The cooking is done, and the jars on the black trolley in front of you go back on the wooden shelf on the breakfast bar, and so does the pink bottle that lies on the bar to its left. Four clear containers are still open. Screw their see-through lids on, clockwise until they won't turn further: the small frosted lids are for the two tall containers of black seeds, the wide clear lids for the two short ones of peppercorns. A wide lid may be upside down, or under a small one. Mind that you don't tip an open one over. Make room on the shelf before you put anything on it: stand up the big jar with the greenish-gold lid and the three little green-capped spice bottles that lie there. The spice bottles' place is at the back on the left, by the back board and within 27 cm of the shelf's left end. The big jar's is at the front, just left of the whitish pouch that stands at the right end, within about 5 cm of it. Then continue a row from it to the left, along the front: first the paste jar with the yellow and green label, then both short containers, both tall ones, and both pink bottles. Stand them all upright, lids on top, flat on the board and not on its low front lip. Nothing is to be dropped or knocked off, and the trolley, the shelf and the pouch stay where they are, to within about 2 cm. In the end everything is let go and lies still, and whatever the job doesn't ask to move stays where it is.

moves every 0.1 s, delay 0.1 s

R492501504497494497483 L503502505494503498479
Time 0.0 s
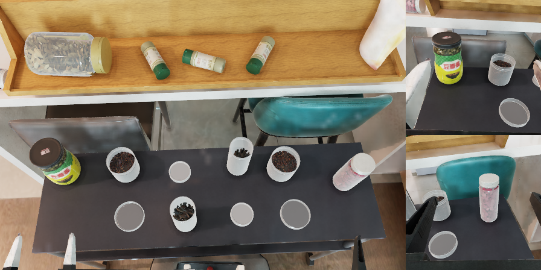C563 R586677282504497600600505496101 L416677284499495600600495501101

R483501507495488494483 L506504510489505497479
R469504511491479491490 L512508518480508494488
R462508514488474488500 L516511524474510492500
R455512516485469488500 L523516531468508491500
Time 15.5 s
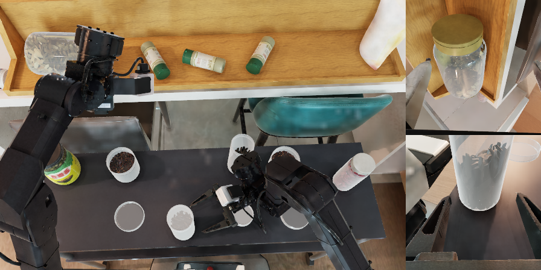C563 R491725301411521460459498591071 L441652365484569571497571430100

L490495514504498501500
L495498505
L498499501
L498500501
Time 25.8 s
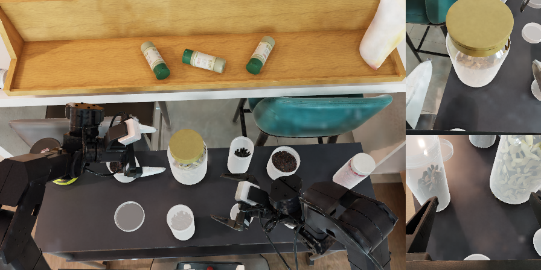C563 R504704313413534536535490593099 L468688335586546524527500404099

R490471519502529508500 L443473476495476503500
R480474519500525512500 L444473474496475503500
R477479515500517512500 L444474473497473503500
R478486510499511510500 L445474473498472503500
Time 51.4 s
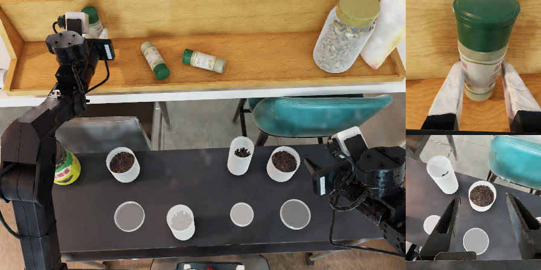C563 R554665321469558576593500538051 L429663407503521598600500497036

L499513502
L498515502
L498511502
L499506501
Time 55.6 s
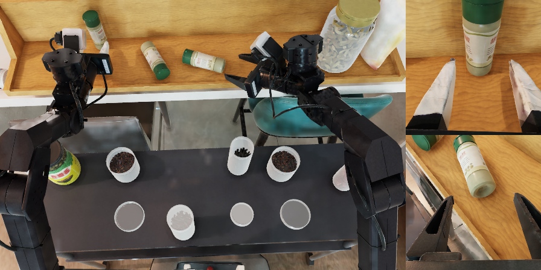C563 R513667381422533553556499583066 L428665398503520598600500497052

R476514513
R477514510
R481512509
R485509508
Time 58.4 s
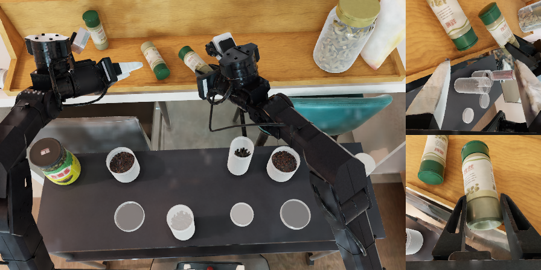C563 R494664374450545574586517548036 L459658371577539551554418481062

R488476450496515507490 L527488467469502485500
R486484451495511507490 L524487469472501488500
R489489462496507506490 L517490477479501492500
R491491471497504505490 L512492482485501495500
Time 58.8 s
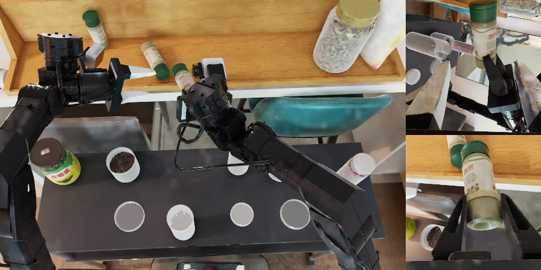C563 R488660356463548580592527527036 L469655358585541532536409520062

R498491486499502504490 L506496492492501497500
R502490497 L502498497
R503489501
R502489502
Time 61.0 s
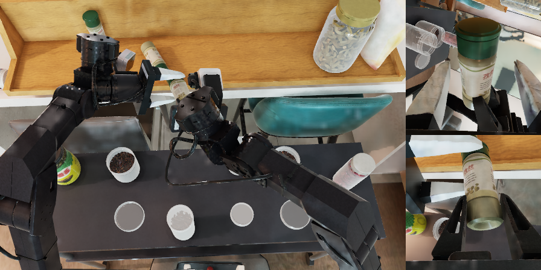C563 R486657350464548580592531524036 L484659359587540528533410527062

L503504501500500500460
L500502500500500500460
L500500500500500500465
L500501500499500500465
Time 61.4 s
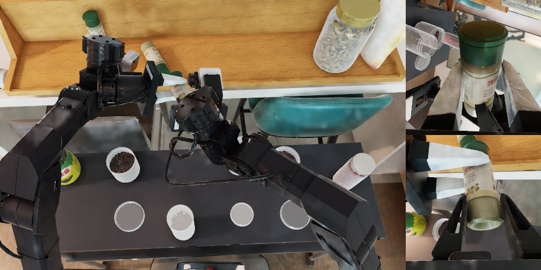C563 R486657350464548580592531523036 L485660359587540527534410527036

L500501500500500500465
hold
hold
hold
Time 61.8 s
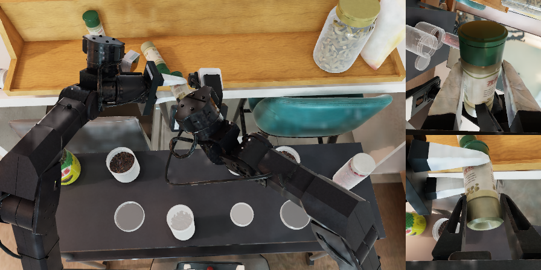C563 R486658350464548580592531523036 L485660359587540527533410527036

hold
R500500499500499500517
R500500499500500500517
R500499499500500500515
hold
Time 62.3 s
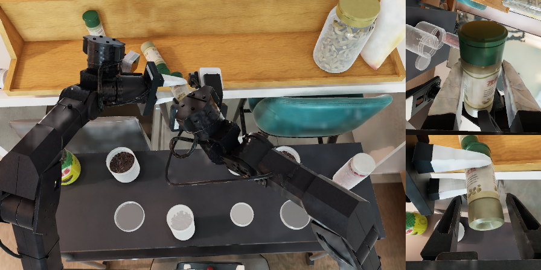C563 R486657350463548580592531524050 L485661359587541527534410527036

L500497500
L500497500
hold
R505495491
R509490482
R516486477501498499500 L493494506505500499490
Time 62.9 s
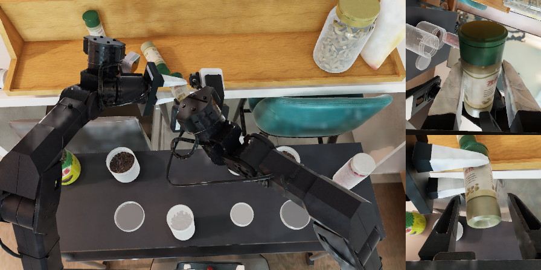C563 R488657349464548580592531523052 L485661359587541527534410528036

R519486475501496498500 L485490513510500498490
R534493477500496495500 L474486523518501497490
R546498479500495493500 L463485531523500497490
R559503481500496492500 L455492537527499500490
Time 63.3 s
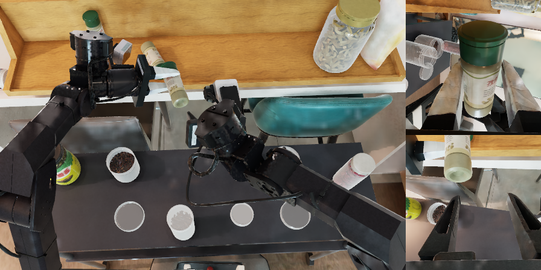C563 R497654339462551578593525529052 L480655365589532532531405509036

R566505483500497492500 L451499539530499503490
R567507482500497492500 L448503537530497508490
R567508483501497493500 L445504534531495512490
R566510482502498494500 L446499526532494514490
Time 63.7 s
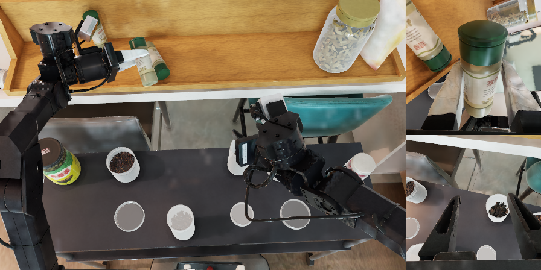C563 R520658332464556574593513535052 L461654379587522545538413468036

R567511482502499494500 L446495519533493514490
R561510482502500494500 L447496514531491514490
R556509484503501495500 L446498513529488515490
R541507487503501497500 L444498519527483517490
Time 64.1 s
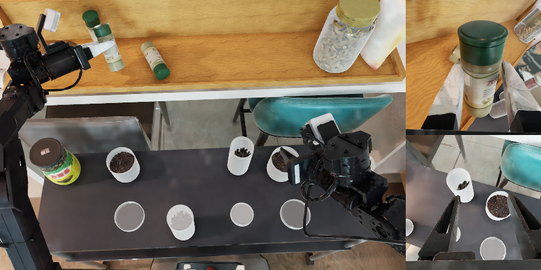C563 R544663325467559574592503538052 L441652388578513562558447438036

R531505491502502498500 L443496524525480518490
R515502496 L451499531520478516490
R506500499 L460503536516475515490
L477509532511477512490
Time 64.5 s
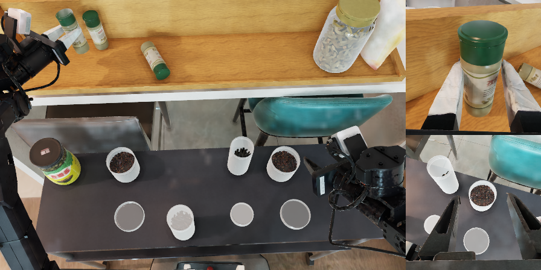C563 R554665321470558576593500537052 L419649399553504585584485448036

L492513525507480509490
L502517513504489505490
L505521504502496502490
L501517501
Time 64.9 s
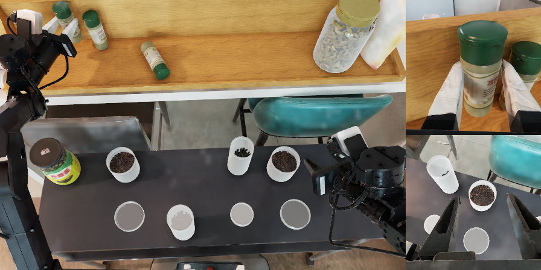C563 R554665321470558576593500537052 L415653407532499595595499468036

L500509501
hold
hold
hold
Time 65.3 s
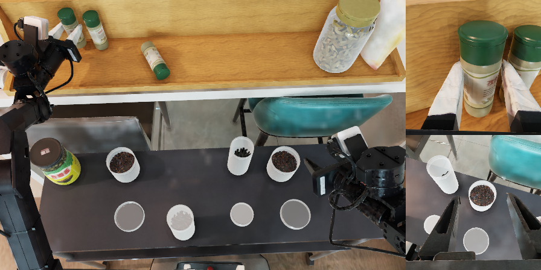C563 R554665321469558576593500537052 L416657407531500595595499469036

hold
hold
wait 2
L499504500
L499508500
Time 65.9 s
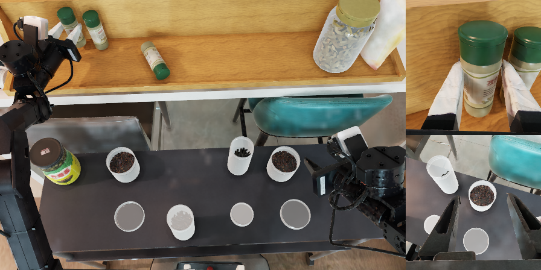C563 R554665321469558576593500537052 L416657407531499595595499469036

L499512500
L499514501
L499511501
L499505500
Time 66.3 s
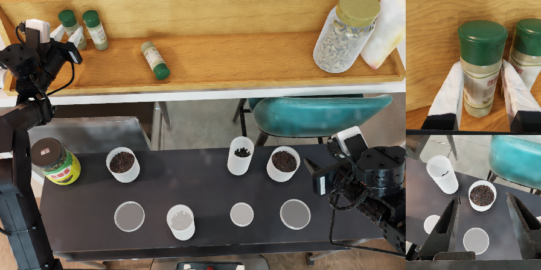C563 R554665321469558576593500537052 L416659407531499595595499469036

L499502500500500500517
L499502500500500500517
L499502500500501500515
L499505500
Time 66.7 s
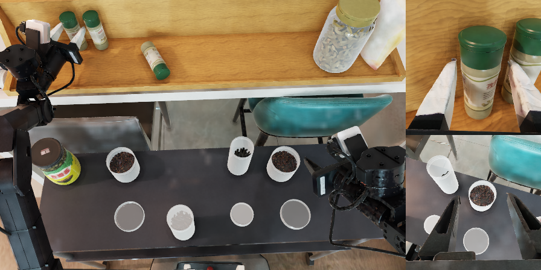C563 R554665321469558576593500537052 L416659407531498595595500469051

L499505500
L500503500
hold
hold
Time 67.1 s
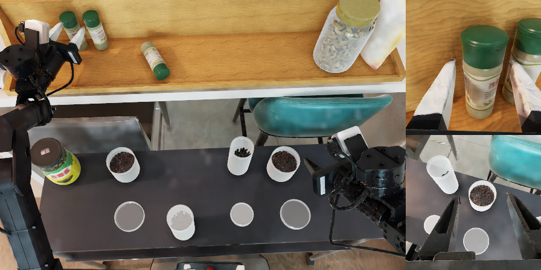C563 R554665321469558576593500537052 L415659407531498595595500469052

L500502500
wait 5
L497500489
L494500478
L492496471501495501500
L493489469502492501500
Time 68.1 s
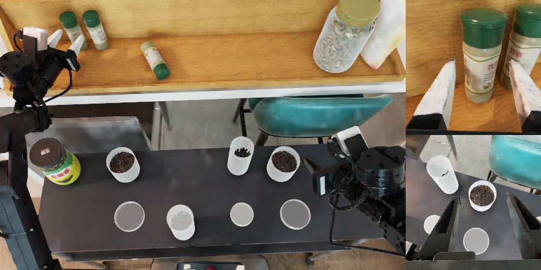C563 R554665321469558576593500537052 L413661402530500595595499470052

L510486472501485499515
L524485476499479497515
L550487484497482493509
L559490490496483491500
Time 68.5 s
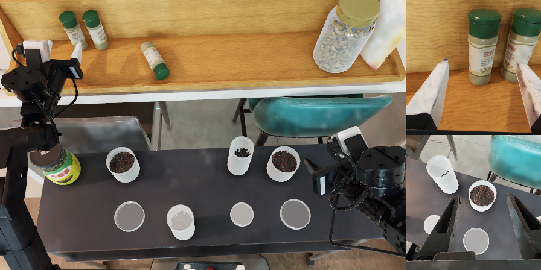C563 R554665321469558576593500537052 L415658393504501600600497496066

L566495497494485491500
L572497502494486491500
L574497499494487492500
L575502495492488494500
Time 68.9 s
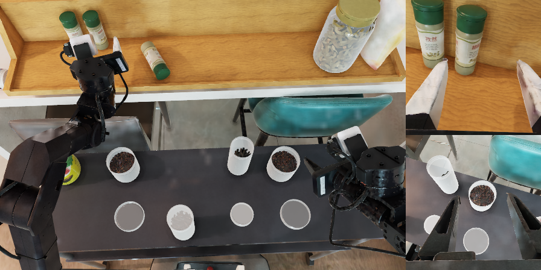C563 R554665321469558576593500537052 L438657391479511597596484522067

L568504486489492498500
L562504479487496501500
L548508474486498503500
L539511473485499504500
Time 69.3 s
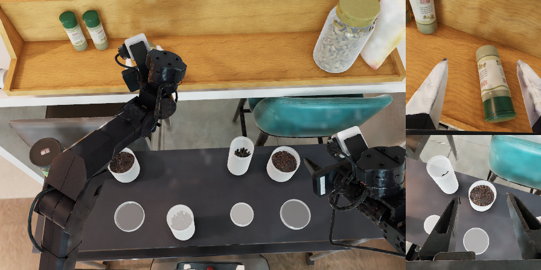C563 R554665321469558576593500537052 L462660384468527591592488536067

L524516478487499504500
L514518485489499504500
L506512492494499502500
L503503498
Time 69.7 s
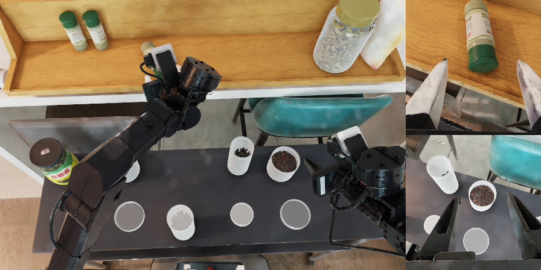C563 R554665321469558576593500537052 L471666376466541584593499538067

L502498500
L501497500
L501497500
L500498500
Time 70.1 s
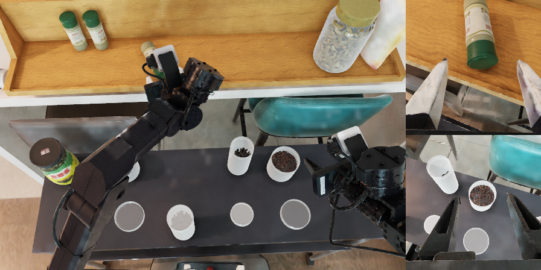C563 R554665321469558576593500537052 L471667376465542584592500538067

hold
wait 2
L498503507
L496505515501500501500
L493509521
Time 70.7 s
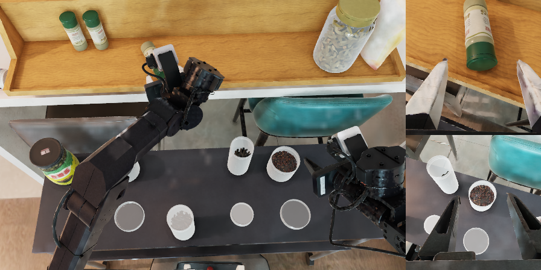C563 R554665321469558576593500537052 L471666377465541584592499538067

L489513524
L490512521
L492510518
L494508515
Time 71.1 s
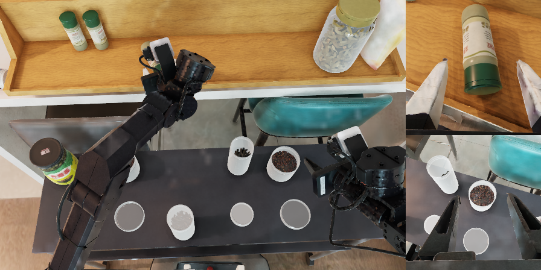C563 R554665321469558576593500537052 L468670385464540584592500539067

L495507513
L496504508499501500460
L499502504499501500460
L500500502500501500460
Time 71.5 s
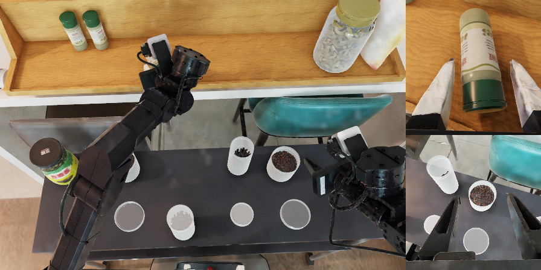C563 R554665321469558576593500537052 L466672389465540584592500538045

L500500501500500500464
L500500500500500500465
L500500500500500500465
hold
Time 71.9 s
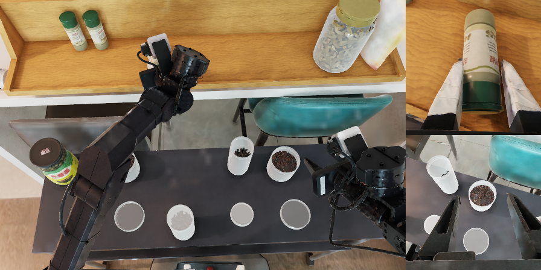C563 R554665321469558576593500537052 L466672389465541585592500538036

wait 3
L500491500
L500483500
L501477494501499495490
L501473488502497490490
L503473471500495488490
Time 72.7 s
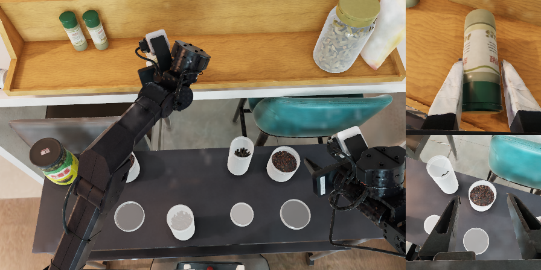C563 R554665321469558576593500537052 L466667387465544583591496541036

L505473457499494486490
L509478443496494487490
L511480437495495487490
L511493439491496488490
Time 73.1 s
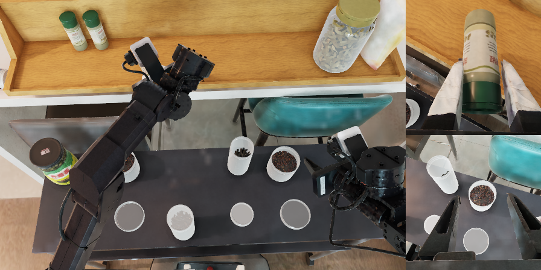C563 R554665321469558576593500537052 L466662370465554576585484550036

L511504442488496489490
L515521447482497488490
L521534452478498486490
L526543463475499484490
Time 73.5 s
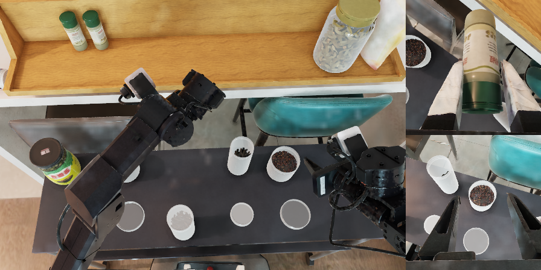C563 R554665321469558576593500537052 L471667347473575560578480560036

L529550470472501482490
L531553477471500481490
L531553479470500482490
L530554482470499481490
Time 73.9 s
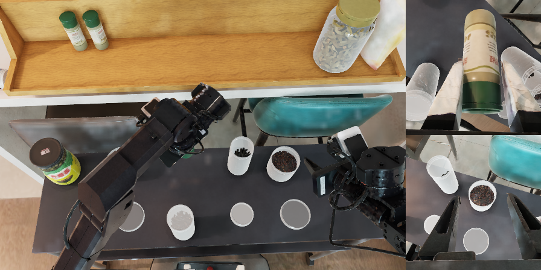C563 R554665321469558576593500537052 L484686334497597525574486566036

L529556481469498481490
L521554484471497482490
L515551487474496483490
L505540494484497491490
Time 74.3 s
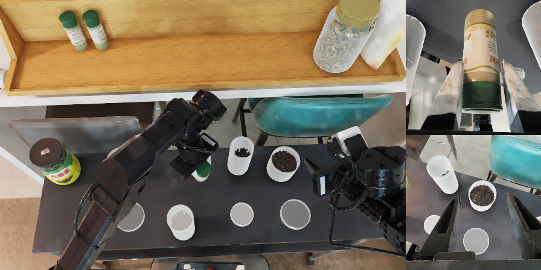C563 R554665321469558576593500537052 L496707326524596483570495571036

L500530498493499497490
L501513499
L501503499
hold
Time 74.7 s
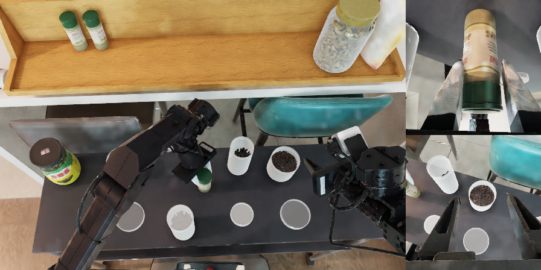C563 R554665321469558576593500537052 L496718325529592474568499573036

L501498500
L501498500
L501498500
hold
hold
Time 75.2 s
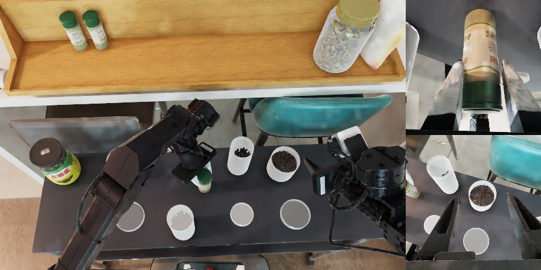C563 R554665321469558576593500537052 L496717325529592474568499573036

hold
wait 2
L500504500
L500508501
L500510500
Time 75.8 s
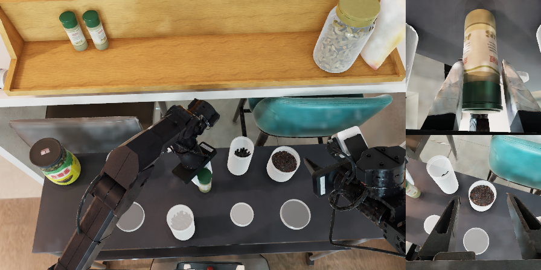C563 R554665321469558576593500537052 L497718325530592474568498573036

L500511500
L500508500
L500504499
L500502500500500500517
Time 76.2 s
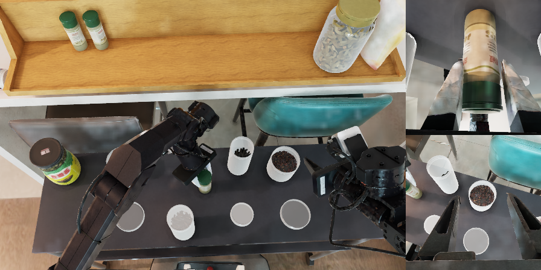C563 R554665321469558576593500537052 L497721325530592474568498573036

L500501500501500500517
L500501499500500500514
hold
hold
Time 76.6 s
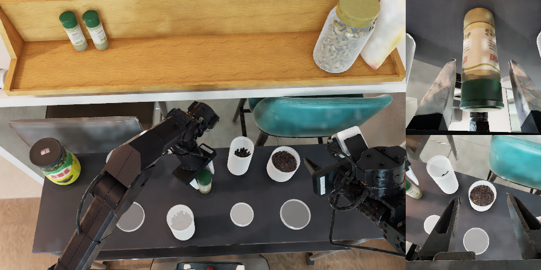C563 R554665321469558576593500537052 L497721325531592475568497573051

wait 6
L497492502
L494485504
L494481507
L495481508
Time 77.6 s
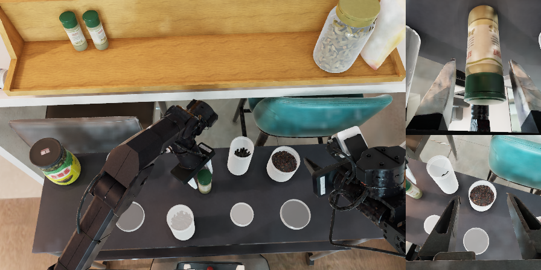C563 R554665321469558576593500537052 L495718325530592473568499573052

L496483506502501498500
L497486506503503498500
L497490506506510495512
L499493507510517491512
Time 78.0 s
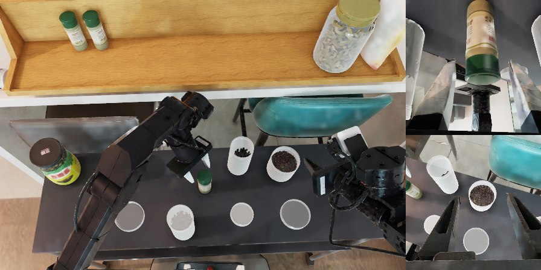C563 R554665321469558576593500537052 L494712328531592475574494567057

L499495508514521487506
L499495509516523485500
L499494509518523482500
L499494509519523480500
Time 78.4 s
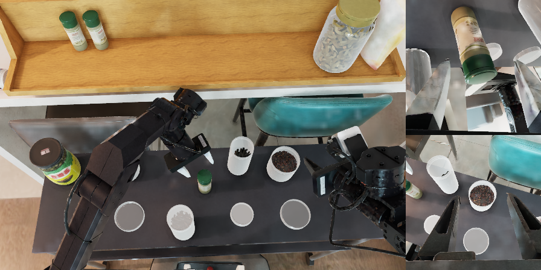C563 R554665321469558576593500537052 L494711331541589481586469539063

L498495506521522478500
L498495504522520476500
L496496500521519474500
L494496498520518473500
